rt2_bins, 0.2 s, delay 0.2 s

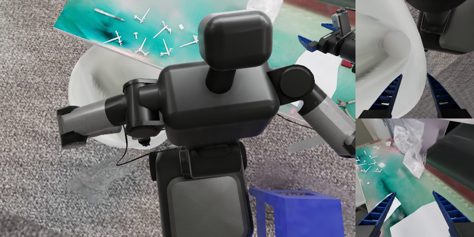R 233 -424 227, 74 29 -60, 35 -94 -3, 102. L 13 270 -185, -2 -1 -100, -98 -20 2, 67. Camera -244 145 1175, 23 -3 -97, -14 -99 0

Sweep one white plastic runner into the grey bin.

0 128 128 128 128 128 128 0 164 130 154 108 120 149 89
